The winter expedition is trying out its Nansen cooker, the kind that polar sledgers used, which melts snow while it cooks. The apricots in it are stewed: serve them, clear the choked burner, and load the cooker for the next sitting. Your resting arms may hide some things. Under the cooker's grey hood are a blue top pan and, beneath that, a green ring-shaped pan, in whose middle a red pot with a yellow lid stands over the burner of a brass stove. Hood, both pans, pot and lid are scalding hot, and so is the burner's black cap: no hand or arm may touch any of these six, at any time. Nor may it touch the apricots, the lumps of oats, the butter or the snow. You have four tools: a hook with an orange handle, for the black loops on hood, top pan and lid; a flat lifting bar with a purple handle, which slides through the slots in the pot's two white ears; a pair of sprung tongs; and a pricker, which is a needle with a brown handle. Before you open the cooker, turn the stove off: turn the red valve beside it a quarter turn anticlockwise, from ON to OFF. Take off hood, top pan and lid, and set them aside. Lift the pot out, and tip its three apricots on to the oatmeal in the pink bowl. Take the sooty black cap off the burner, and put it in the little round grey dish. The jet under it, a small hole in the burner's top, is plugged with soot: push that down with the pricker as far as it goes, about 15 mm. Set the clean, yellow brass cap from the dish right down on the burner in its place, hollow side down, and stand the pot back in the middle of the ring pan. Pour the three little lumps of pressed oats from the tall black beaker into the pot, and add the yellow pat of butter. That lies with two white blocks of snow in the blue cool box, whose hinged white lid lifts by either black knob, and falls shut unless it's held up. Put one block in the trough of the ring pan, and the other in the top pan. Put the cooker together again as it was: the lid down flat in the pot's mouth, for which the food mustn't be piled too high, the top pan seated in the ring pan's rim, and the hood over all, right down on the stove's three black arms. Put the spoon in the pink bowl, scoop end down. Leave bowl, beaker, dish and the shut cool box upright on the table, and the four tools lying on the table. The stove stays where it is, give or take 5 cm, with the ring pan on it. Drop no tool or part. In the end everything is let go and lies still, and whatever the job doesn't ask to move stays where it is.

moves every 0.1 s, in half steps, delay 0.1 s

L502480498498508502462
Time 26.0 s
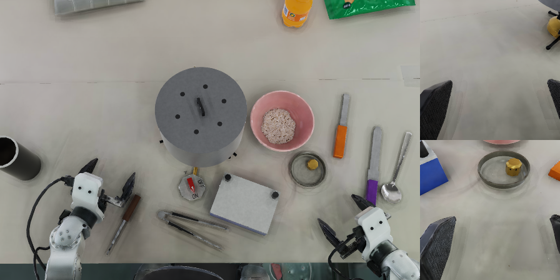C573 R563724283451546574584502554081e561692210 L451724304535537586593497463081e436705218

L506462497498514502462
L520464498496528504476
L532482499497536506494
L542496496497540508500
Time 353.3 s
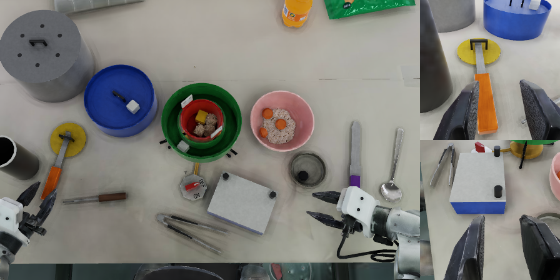C573 R547708282418548532536501593030e572677223 L418720292536532588593494464033e412670236

L491504507497488510500
L486512498493486513500
L485516494491484513500
L491514493493492511500
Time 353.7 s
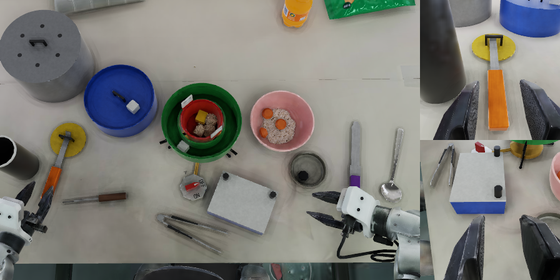C573 R547708282418548532536501593030e572677223 L416721294525535590597498474033e412669235

L497508492495498507500
L497504492496502504500
L497504492496502504500
L497504492496502504500
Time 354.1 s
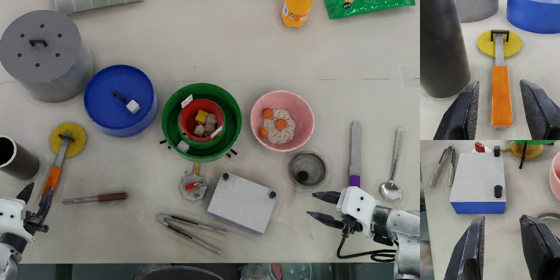C573 R547708282418548532536501593030e572677223 L415721294521536591597500478033e412669235

L497504492496502504500
L499504492496504504500
L500502496
hold
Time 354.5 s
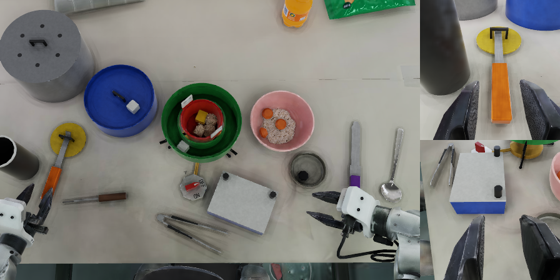C573 R547708282418548532536501593030e572677223 L415722293521538590597500477033e412668235

hold
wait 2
Le499506472
Le498516444
L499490512e502526427
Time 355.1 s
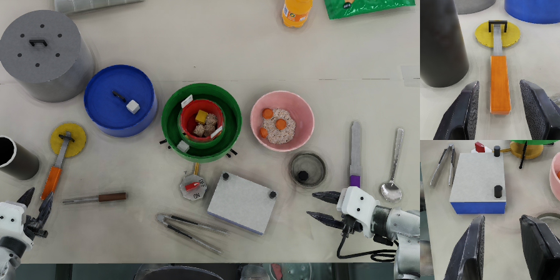C573 R547708282418548532536501593030e572677223 L415724291522541589597500476033e412669232

L499476526510500501500e509534431
L495486513e515542430
L491502493496498504500e523550429
L486510483493498507500e531558430
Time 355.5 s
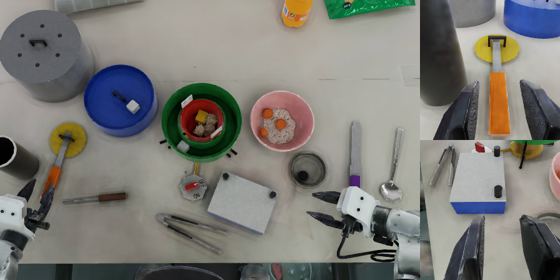C573 R547708282418548532536501593030e572677223 L417721295523534591597499476033e414675222

L478510482493496509500e540564437
L474508485493494509500e547570449
L474504487495492507500e552574462
L477504488496492504500e558576476
